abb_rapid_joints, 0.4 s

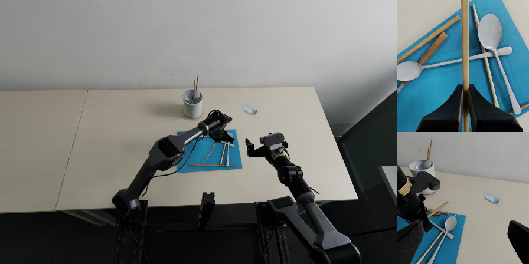R joints 13 42 -22 14 10 -16, 252 -233 245, 87 23 -44, 26 -97 1, 100. L joints -51 136 -118 3 69 -21, 338 -78 80, 13 -8 -99, -48 -87 1, 6. Camera -188 39 1046, 51 -2 -86, 0 -100 2
T_ROB_R: MoveAbsJ [12.7,42.3,-22.3,13.9,9.7,-16.2], vmax, fine, tool0;
T_ROB_R: g_MoveTo 99.7;
T_ROB_L: MoveAbsJ [-50.7,135.8,-117.7,3.2,69.2,-21.1], vmax, fine, tool0;
T_ROB_L: g_MoveTo 5.6;

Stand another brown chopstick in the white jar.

T_ROB_R: g_MoveTo 99.8;
T_ROB_L: MoveAbsJ [-50.0,132.7,-115.1,3.0,66.3,-20.1], vmax, fine, tool0;
T_ROB_L: g_MoveTo 0.0;
